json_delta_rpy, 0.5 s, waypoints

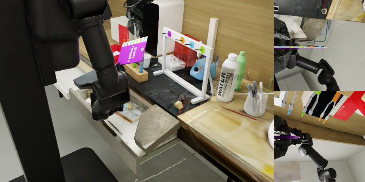R 262 -10 150, 54 62 57, -79 13 60, 7. L 369 -3 284, -49 -70 -51, -79 11 60, 26. Camera -380 -1075 737, 49 70 -52, 81 -58 -1

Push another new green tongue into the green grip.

{"right": {"position": {"x": -0.1, "y": 0.0, "z": -0.1}, "rotation": {"roll": -0.1, "pitch": 0.1, "yaw": 0.0}, "grip": 0.00}, "left": {"position": {"x": -26.7, "y": -22.4, "z": -24.0}, "rotation": {"roll": -1.4, "pitch": 0.4, "yaw": -0.1}, "grip": 0.14}}
